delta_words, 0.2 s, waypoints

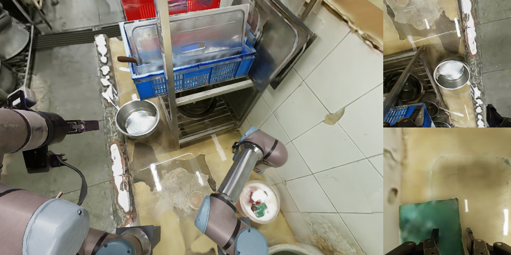R 487 1409 451, 16 99 5, -93 17 -33, 41. L -316 456 225, -6 87 49, -99 -1 -10, 88. Camera 1427, 3 89 45, 100 -3 0

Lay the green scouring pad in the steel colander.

R right 3 up 1 away 5 tipaway 0 open 1
